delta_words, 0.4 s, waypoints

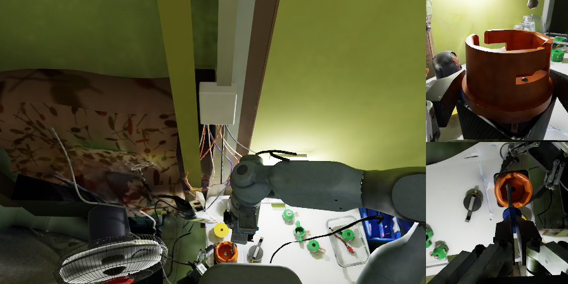R 71 1027 272, -7 99 -14, -99 -6 8, 6. L 52 1190 252, 75 8 65, 65 0 -76, 82. Camera 1300, 0 87 49, 100 0 0

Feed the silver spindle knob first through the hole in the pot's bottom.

R left 24 down 21 near 4 tipaway 9 ccw 6 tipright 3 close 6 L right 0 close 41
